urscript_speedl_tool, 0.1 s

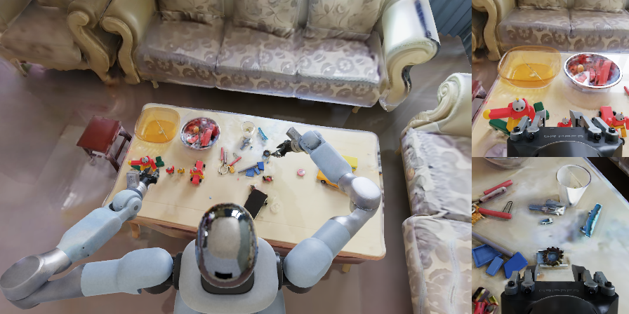R 220 1291 763, -42 85 32, 60 -1 80, 53. L -359 1155 586, 7 61 79, 100 0 -9, 38. Camera 1373, 1 87 49, 100 -1 0

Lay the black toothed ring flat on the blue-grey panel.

speedl(in_tool([-0.046, 0.015, -0.126, 0.00, 0.00, 0.00]), a=5) # right
rq_move(123) # right
speedl(in_tool([0.000, 0.000, 0.000, 0.00, 0.00, 0.00]), a=5) # left
rq_move(160) # left
